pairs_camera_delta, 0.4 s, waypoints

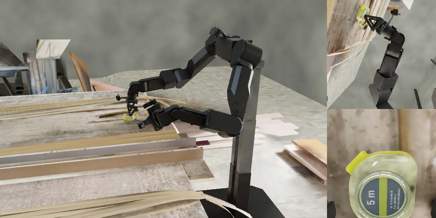R -217 20 2124, -17 93 31, -17 -34 92, 84. L -64 25 1624, -39 -8 92, -42 -87 -25, 98. Base. Camera 803, 0 -94 -34

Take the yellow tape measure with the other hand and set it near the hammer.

R: position x=+14 y=-49 z=-13 rotation rx=-0.2 ry=-0.1 rz=+0.1 grip=+1 | L: rotation rx=-0.1 ry=+0.0 rz=+0.0 grip=+2 | base forward=+0 left=+0 turn_left=+0.0
